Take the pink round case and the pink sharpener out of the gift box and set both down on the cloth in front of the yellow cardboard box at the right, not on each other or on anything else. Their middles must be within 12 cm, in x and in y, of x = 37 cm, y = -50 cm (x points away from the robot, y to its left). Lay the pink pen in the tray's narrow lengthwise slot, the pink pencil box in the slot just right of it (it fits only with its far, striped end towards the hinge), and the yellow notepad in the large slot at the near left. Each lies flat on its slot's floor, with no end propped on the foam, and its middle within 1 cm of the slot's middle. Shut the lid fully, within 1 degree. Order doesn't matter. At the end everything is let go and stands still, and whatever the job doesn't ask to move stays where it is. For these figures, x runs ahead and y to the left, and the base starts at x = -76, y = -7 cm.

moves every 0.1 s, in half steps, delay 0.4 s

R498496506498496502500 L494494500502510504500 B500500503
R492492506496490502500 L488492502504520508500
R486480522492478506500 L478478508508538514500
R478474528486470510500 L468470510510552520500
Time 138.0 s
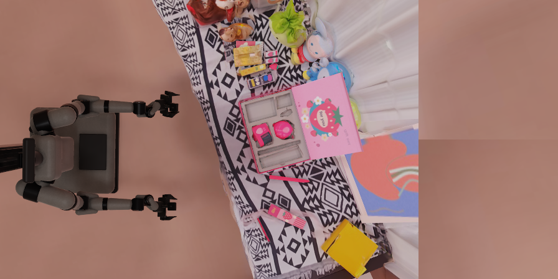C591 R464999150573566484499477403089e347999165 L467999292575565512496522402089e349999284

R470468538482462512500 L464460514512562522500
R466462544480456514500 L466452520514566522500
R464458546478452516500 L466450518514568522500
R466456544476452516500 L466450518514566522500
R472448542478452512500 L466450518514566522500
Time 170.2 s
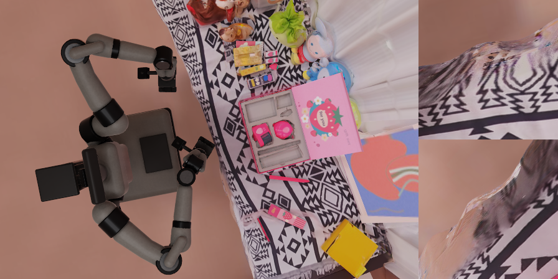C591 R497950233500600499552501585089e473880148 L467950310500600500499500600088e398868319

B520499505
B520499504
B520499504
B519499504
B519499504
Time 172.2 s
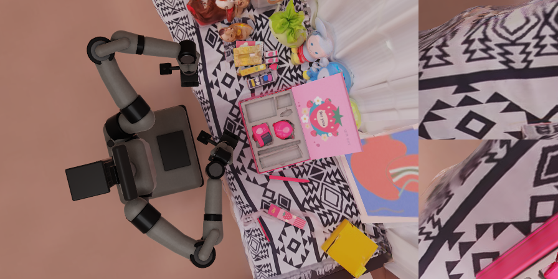C591 R520950239500600499548501588089e500880153 L487950315500600500495500600088e418868321

B519499504
B519499504
B520499504
B520499504
B520499505
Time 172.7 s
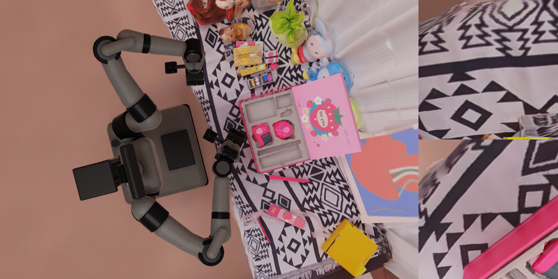C591 R527950241500600499547501588089e507880155 L492950316500600500494500600088e423868321

B520499504
B519499504
B519499504
B519498504
B519498504
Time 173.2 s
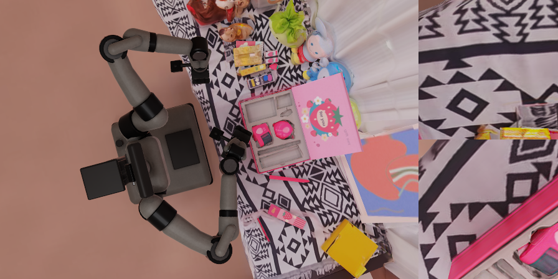C591 R532950243500600499546501589089e514880156 L497950318500600500493500600088e428868322

B519498505
B520499505
B520499504
B520499504
B519499504
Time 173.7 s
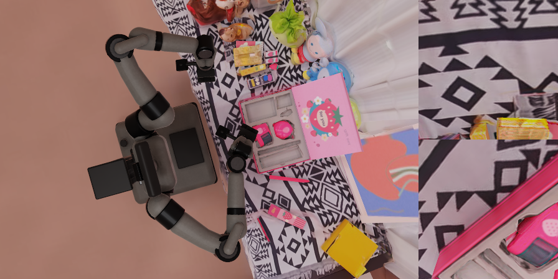C591 R539950245500600499545501589089e521880158 L502950319500600500491500600088e433868323

B519499504
B519499504
B519499504
B520499504
B520499504
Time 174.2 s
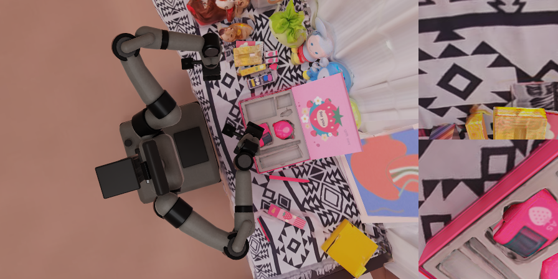C591 R545950247500600499544501590089e528880160 L507950321500600500490500600088e438868324

B520499504
B519499504
B519499504
B519498505
B519498504
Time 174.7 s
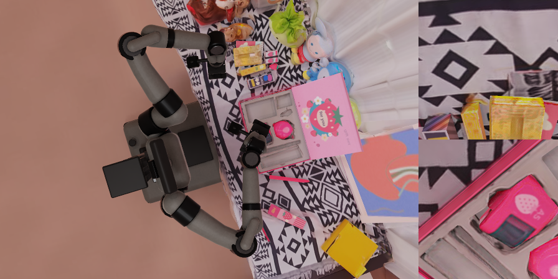C591 R550950249500600499543501590089e534880162 L512950322500600500489500599088e443868325

B519498504
B520499504
B520499504
B520499504
B520499504
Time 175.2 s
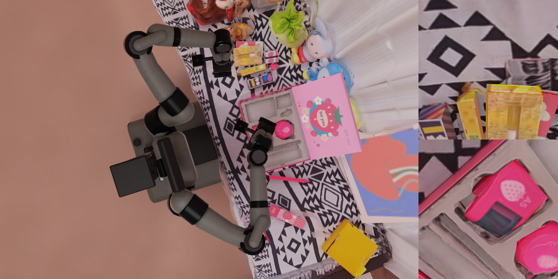C591 R556950252500600499542501591089e542880164 L517950324500600500488500599088e448868326

B519499504
B519499505
B519499504
B519499504
B519499504
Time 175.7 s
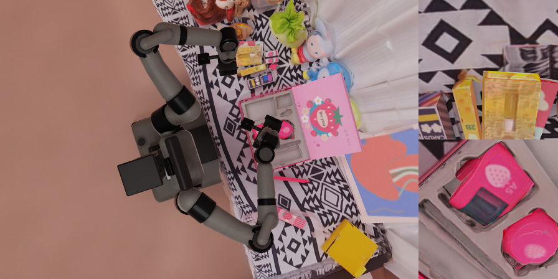C591 R562950254500600499541501591089e549880166 L522950326500600500487500599088e453868327

B519499504
B515499503
B510499502
B505500501
hold
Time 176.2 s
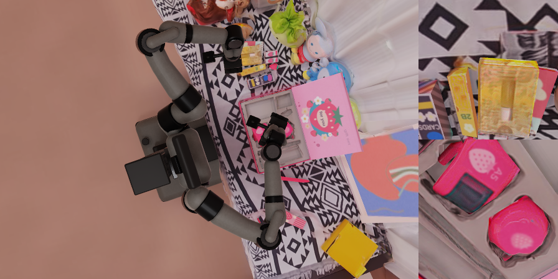C591 R568950256500600499540501592089e555880168 L527950328500600500486500599088e458868328

hold
hold
R510510501 L507514505
R518524502502498501500 L514532509
R538548501 L528564516
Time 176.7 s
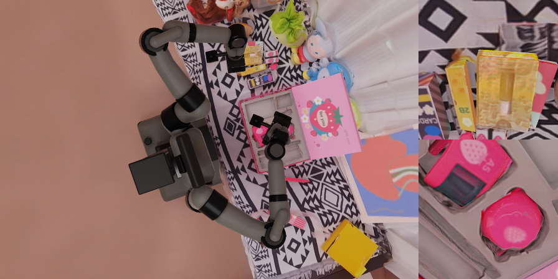C591 R570950257500600499539501592089e559880169 L530950329500600500485500599088e461869329

R544568501500496500500 L538584524500502500500
R548578502500494500500 L543596524
R545578505500494500500 L538598520
R535572504 L531588515
R523568502 L524580511
R506554502 L513564505
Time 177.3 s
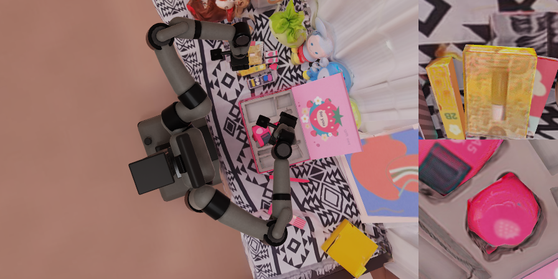C591 R579959257501600500538499593089e561885170 L535962333500600501486499599088e465880334

R499544502 L506552500
R496524501 L501528498
R497510501 L504508501
L503498503
L503498503
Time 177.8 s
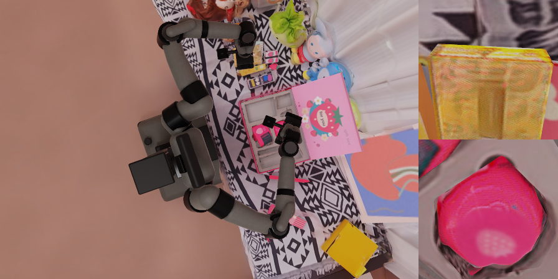C591 R586975258501600500536499593089e564894174 L541982336499600500487500599088e471901339

L503498503
L504500501
hold
hold
hold
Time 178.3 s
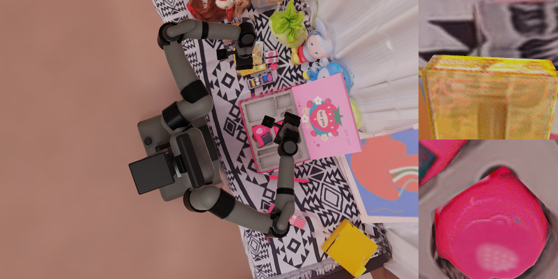C591 R585977258501600500536499593089e564895174 L540984336499600500487500599088e471904339

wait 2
R502512501 L501508503
R501524503499498502500 L503520503
R497528501 L500528500
R497522503 L498528495
R497514503 L499522497
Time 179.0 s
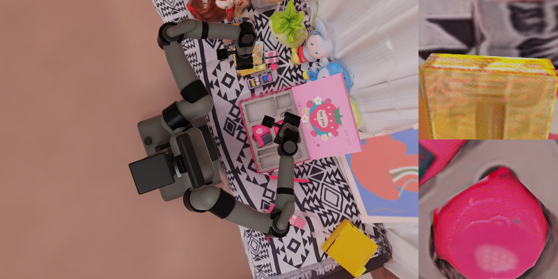C591 R585977258501600500536499593089e564895174 L540984336499600500487500599088e471904339

R497510501 L500518500
R498510499 L498510499
R500510500 Le506486500
R500508500 Le506482500
R500506500 L502494501
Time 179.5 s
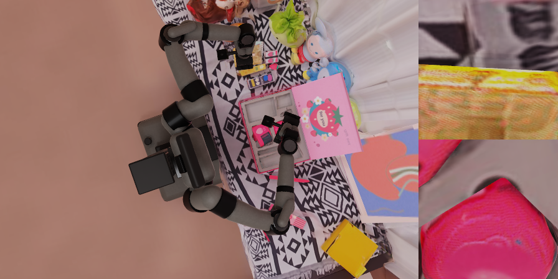C591 R586983258500600500535500593089e565899176 L541991337500600500487500599088e471909339

R501506498 L505490504
R501506498 L501492503
R500506500 L500496500
R500506500
R501506498
